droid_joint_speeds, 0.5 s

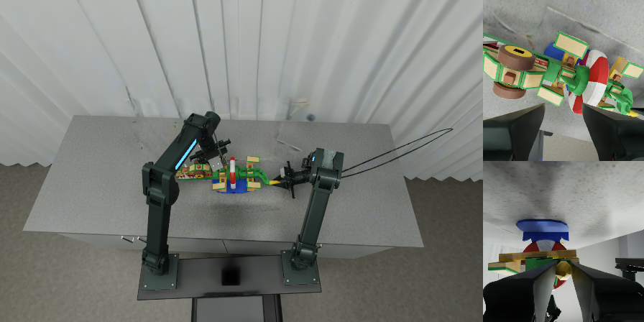R joints -17 137 78 -59 -61 -126, 338 -203 88, 0 90 -43, -100 0 0, 18. L joints -24 125 117 -78 8 136, 391 55 228, -7 -15 -99, 36 -93 11, 47. Camera -93 -45 1137, 46 -1 -89, -3 -100 -1

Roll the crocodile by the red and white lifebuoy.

[0.00, 0.00, 0.00, 0.00, 0.00, 0.00, 0.98, -0.32, 0.34, 0.42, -0.07, -0.23, 0.24, 0.46]
